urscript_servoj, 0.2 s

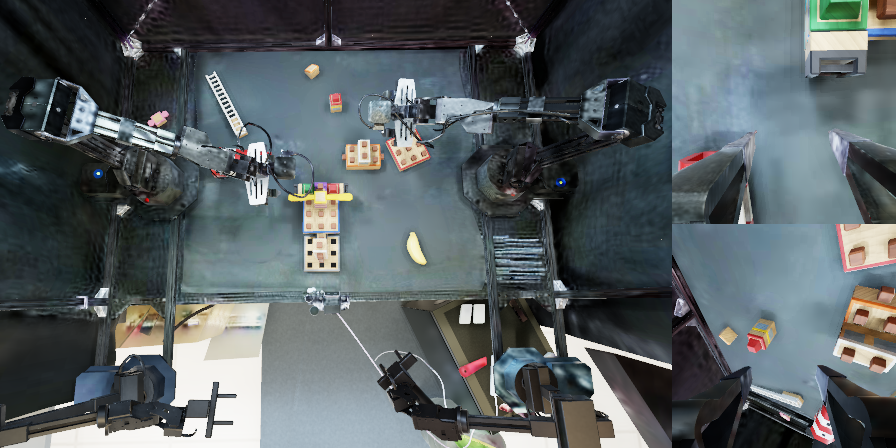R joints -15 -17 42 -26 30 -1, 136 -128 144, 36 50 -79, -91 1 -41, 53. L joints -6 -9 46 13 30 -19, -12 141 69, 7 -39 -92, -100 -3 -7, 48. Camera -310 -5 1035, 19 -1 -98, -1 -100 1
servoj([-0.2592, -0.2959, 0.7394, -0.4568, 0.5253, -0.0239]) # right
rq_move(47) # right
servoj([-0.1115, -0.1572, 0.8095, 0.2352, 0.5321, -0.3230]) # left
rq_move(67) # left

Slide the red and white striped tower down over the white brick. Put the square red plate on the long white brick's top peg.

servoj([-0.3694, -0.3067, 0.6810, -0.2300, 0.7045, -0.3449]) # right
rq_move(40) # right
servoj([0.0032, -0.1311, 0.7143, 0.1580, 0.7564, -0.1652]) # left
rq_move(2) # left
